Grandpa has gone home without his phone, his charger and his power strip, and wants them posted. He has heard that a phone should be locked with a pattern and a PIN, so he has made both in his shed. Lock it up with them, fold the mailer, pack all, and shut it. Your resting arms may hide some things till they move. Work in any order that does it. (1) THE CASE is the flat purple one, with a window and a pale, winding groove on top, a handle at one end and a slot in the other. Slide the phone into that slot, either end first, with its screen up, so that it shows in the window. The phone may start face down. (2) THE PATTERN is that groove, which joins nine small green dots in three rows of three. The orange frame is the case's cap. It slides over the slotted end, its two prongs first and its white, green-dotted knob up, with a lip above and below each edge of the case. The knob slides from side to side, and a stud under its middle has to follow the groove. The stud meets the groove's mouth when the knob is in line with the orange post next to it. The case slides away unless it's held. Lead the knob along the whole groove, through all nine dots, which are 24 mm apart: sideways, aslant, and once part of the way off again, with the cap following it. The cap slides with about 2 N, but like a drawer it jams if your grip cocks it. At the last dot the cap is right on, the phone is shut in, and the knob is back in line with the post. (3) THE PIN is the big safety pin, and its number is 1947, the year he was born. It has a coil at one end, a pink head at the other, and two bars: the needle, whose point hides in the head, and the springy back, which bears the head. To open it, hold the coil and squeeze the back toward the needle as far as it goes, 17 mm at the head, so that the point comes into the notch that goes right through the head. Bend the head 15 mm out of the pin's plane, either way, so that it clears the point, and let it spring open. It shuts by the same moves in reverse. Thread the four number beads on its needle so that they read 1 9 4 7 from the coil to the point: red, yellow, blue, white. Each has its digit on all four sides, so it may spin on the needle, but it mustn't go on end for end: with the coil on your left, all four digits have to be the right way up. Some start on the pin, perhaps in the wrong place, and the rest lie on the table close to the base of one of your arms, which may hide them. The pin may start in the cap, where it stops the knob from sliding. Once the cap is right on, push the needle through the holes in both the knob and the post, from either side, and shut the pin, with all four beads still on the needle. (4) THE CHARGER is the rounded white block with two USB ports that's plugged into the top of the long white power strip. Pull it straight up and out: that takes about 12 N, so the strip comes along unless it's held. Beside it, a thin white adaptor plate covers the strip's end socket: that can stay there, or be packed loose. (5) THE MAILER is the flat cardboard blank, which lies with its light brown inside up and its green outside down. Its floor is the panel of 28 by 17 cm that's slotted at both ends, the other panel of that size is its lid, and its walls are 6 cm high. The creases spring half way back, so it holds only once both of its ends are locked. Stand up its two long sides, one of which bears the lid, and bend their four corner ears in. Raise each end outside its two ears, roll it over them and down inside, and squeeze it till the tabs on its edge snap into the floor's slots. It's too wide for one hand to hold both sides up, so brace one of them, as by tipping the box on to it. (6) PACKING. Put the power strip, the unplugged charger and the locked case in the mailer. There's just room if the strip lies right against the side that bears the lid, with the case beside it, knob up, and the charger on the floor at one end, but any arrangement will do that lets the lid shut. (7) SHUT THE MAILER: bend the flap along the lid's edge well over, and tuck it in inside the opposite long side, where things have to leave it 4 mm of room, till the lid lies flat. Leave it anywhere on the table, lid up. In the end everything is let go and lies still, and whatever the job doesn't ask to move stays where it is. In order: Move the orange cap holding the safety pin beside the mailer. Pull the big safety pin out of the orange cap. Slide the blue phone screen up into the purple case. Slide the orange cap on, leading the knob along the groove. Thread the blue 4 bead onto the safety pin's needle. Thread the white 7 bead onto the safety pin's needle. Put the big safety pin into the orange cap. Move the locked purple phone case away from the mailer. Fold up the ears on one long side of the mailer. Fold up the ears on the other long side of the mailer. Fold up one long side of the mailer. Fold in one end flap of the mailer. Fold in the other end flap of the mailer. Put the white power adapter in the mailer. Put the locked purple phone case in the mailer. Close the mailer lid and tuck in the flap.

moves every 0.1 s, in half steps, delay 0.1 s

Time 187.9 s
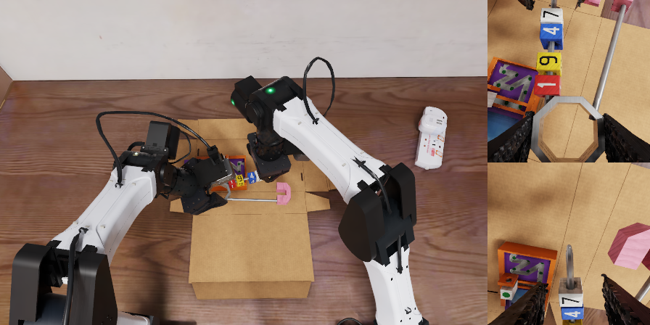C561 R519674341498600499533500406043 L490677327561578516529497404052

R495480511520392525500 L417508528503512498490
R474484499519382526500 L415496542512516496490
R472488498522378526500 L417490543515520494490
R470488500526378526500 L417492543517522493490
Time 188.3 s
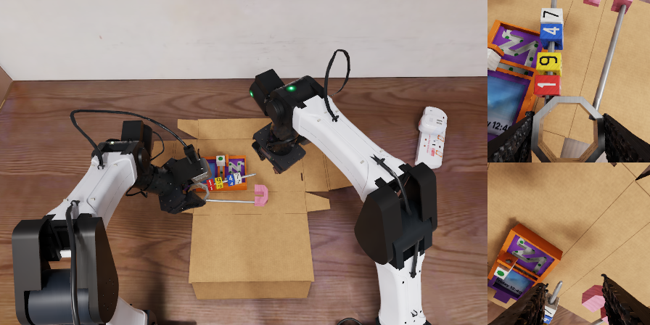C561 R517675344486599504574514435043 L474681330561578510527491404052

R474488502530380525500 L417494543518522494490
R474486502535380524500 L416496541516522495490
R474486502540380525500 L416498541516522495490
R473486500545382524500 L416502544516522495490
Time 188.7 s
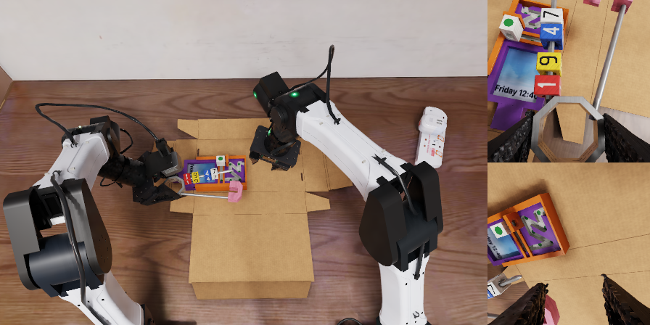C561 R513677346473596507595528487043 L460683335564576506520490403052

R473486500549382523500 L425510550516522498490
R473486500551384522500 L434516555514520499490
R473486500555386522500 L450524557510520500490
R473488500558388522500 L458528558508518501490
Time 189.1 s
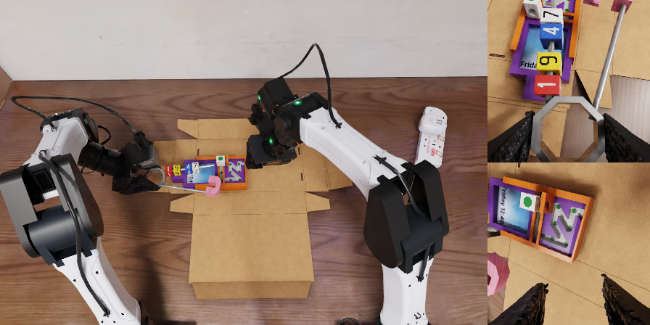C561 R508680348460591510584532544043 L449686343567574503512493401052

R473488497563390521500 L464532556505516504490
R473488497565390522500 L466534555502514503490
R473488497565392522500 L475530543500510503490
R473488497566392523500 L482530533498506504490
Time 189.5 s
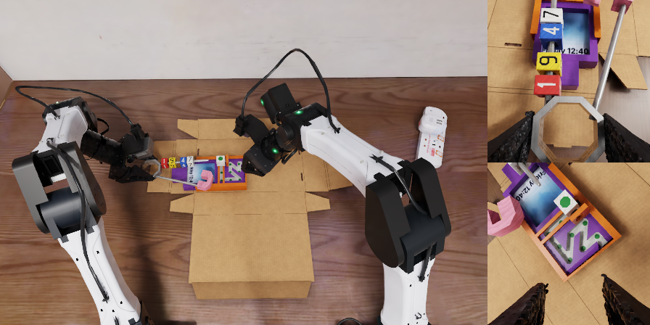C561 R504683350448584512547517587043 L445692352568574498505493400052

R481488494547420517500 L496520518496504505490
R489492488527448513500 L507512510
R495496489513472511500 L504506505
R497498492506484508500 L505502504
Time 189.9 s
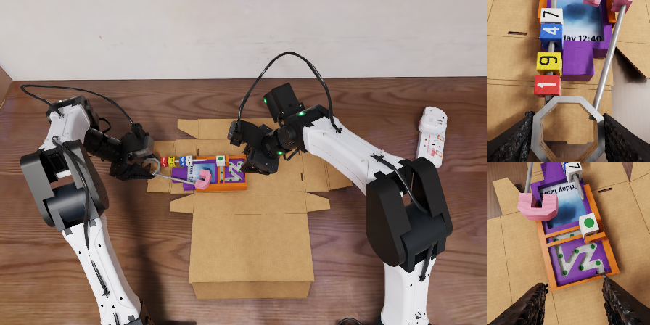C561 R501681350440580510518501598043 L444695354567574497504492400052

R500500493501490509500 L502502503
R500498493500492507500 L501502504
R500498493500492507500 L501502504
R501498494499494508500 L501502504
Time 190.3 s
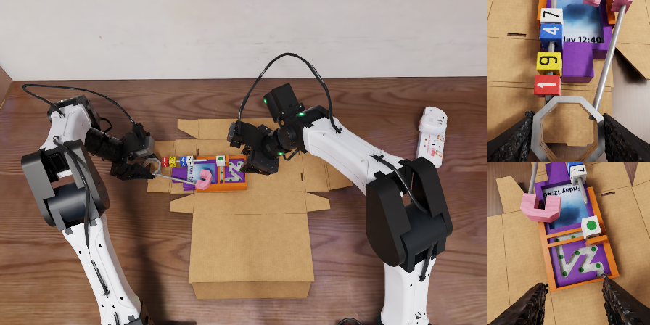C561 R501681350440579510516499599043 L444695354567574497504492400052

R501498494498494507500 L501502504
R501498494498494507500 L501502504
R501498494499494508500 L501502504
R501498494499494508500 L501502504
R501498494498494507500
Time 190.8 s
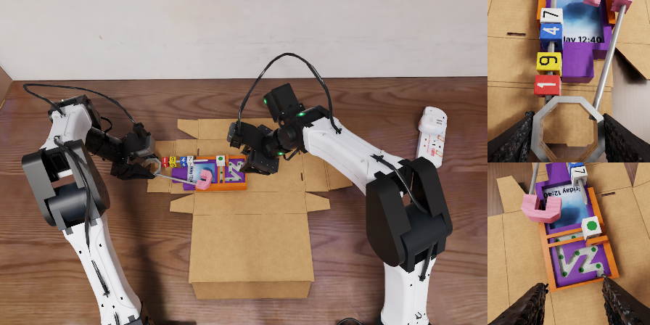C561 R501681350440579510516499599043 L445695354566575496504492400052

R501498494498494507500
R501498494498494507500
R501498494498494507500
R501498494498496507500
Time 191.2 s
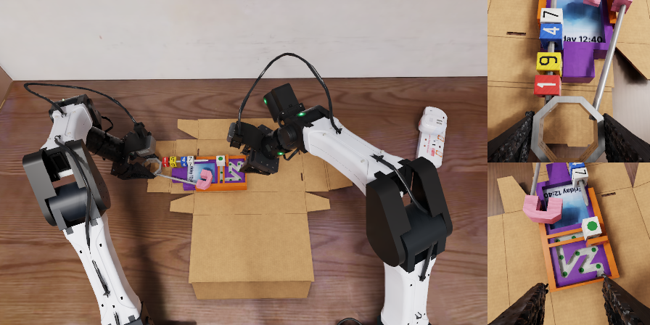C561 R501681350440579510515499599043 L444695354566575496504491400052

R501498494498496507500
R501498494498496507500
R501498494498496507500
R501498494498496507500
R501498494498496507500
R501498494498496507500
R501500494499496506500
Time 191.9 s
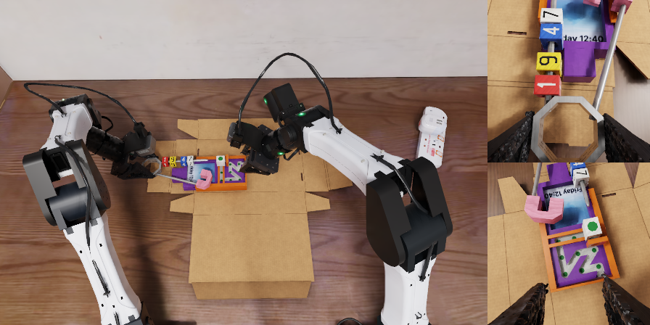C561 R501681350439579509515500599043 L444695354566575496504491400052

R500500497501496504500
hold
R499496498
hold
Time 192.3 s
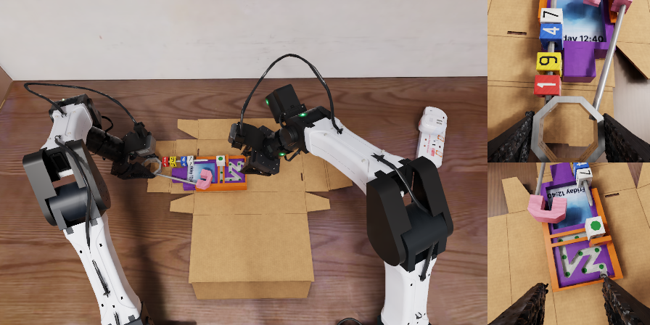C561 R501681349438578508514501599043 L444695354566575496504491400052

hold
R498494501
R500494503
R500494503 L506502498
R500494503 L512502496
R498494501 L517502493
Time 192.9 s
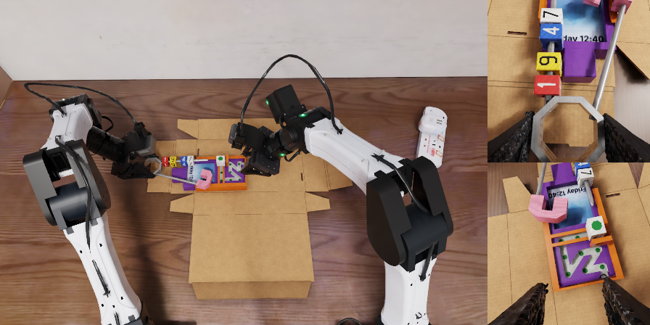C561 R501682349438578508514501599043 L445696355566575497504493400052

R498496501 L519502486496502498490
R498496501 L521498485
R500496500 L519494486
R500496500 L521492487
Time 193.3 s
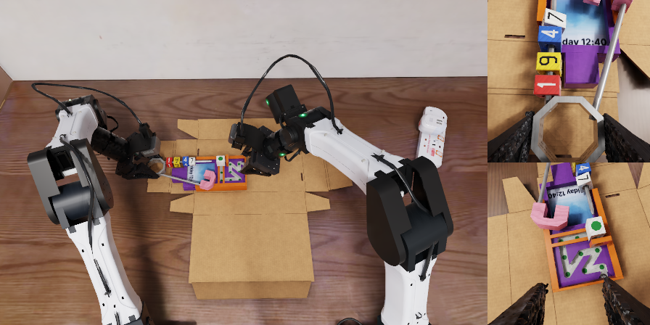C561 R501681349438578508514501599043 L447697354566575496503492400052

R500496500 L521492487
R500494500 L522490486
R500494500 L522490486
R498494501 L522490486
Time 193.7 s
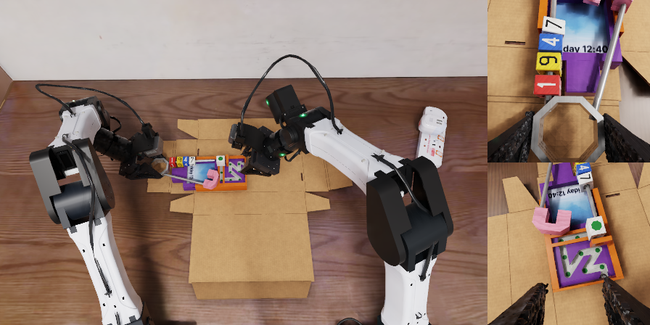C561 R501682349438578508514501599043 L449697355567574496503492400052

R500494500 L524490485
R500494500 L522490486
R498494501 L524492485
R500494500 L529492486
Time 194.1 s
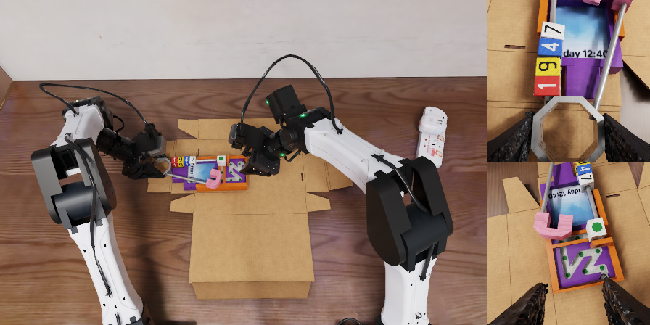C561 R501682349438578508514501599043 L451697355567575497504492400052

R500494500 L528492484
R498494501 L524492485
R500494500 L518492484
R500494500 L514492482
